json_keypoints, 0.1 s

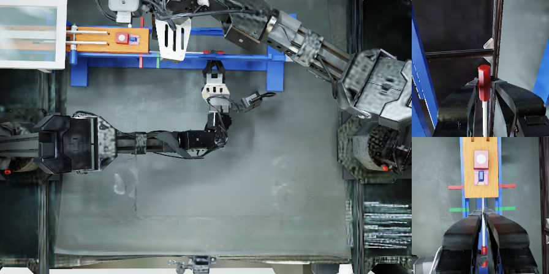R 230 88 225, 2 50 -87, 100 -4 0, 0. L 227 -33 94, 98 -5 -17, -17 -4 -98, 13. Camera 10 -13 839, 2 0 -100, 0 -100 0
{"right": {"points": [228.2, 28.3, 329.5, 220.3, 88.1, 225.3, 240.3, 87.3, 225.3]}, "left": {"points": [109.0, -27.5, 114.7, 224.2, -34.0, 77.7, 229.9, -32.7, 110.4]}}

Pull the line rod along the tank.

{"right": {"points": [228.3, 28.2, 329.4, 220.4, 88.0, 225.2, 240.4, 87.2, 225.1]}, "left": {"points": [103.9, -42.3, 113.3, 220.1, -50.5, 82.9, 223.6, -49.8, 102.6]}}
